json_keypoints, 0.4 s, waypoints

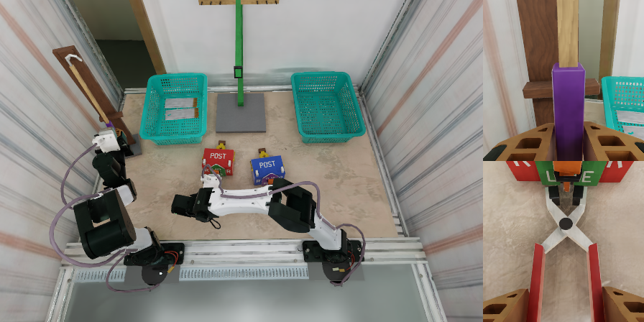R 185 105 47, 57 -3 -82, -4 -100 1, 48. L 369 441 210, 97 25 4, 25 -97 -2, 16. Camera -172 -3 950, 49 0 -87, -1 -100 -1
{"right": {"points": [116.5, 108.8, 145.7, 186.3, 139.4, 46.9, 183.4, 71.1, 47.4]}, "left": {"points": [252.7, 410.7, 205.4, 373.3, 423.6, 210.1, 364.3, 458.1, 210.9]}}

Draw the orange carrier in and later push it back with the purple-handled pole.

{"right": {"points": [118.8, 107.7, 145.7, 188.2, 138.1, 46.7, 185.7, 70.5, 47.3]}, "left": {"points": [251.0, 411.8, 205.0, 369.5, 432.3, 210.9, 364.5, 451.6, 210.8]}}
